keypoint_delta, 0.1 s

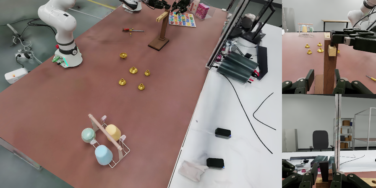R 260 554 1301, 83 -1 -55, -55 -2 -83, 33. L 333 610 1348, -65 26 -71, -75 -6 66, 47. Camera 859, 6 80 59, 100 -7 0

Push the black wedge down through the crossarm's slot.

R500500500502500504497500496 L492501500498502502506509499
